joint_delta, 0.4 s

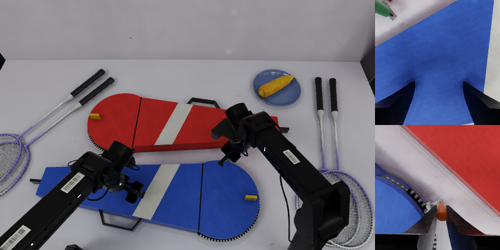R joints 23 104 88 -62 -2 -22, 348 -147 69, 16 12 -98, 71 -70 3, 13. L joints -26 77 58 -63 0 -1, 220 197 65, 13 -6 -99, -42 -91 0, 69. Camera -41 -2 880, 52 1 -85, 1 -100 0

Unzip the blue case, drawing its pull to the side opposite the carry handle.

R569560565484496566487 L501519491516498504501
